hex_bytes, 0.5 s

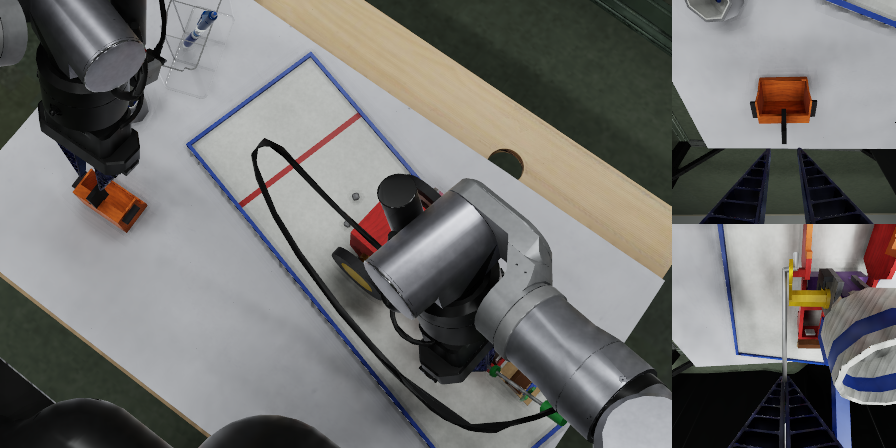R 163 1061 106, 19 95 -23, 67 4 74, 4. L -286 1075 326, -15 97 -21, 83 0 -56, 29. Camera 1197, 0 97 24, 100 0 0

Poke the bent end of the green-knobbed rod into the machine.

84E80783180179F80CFFF800800800800800800B69
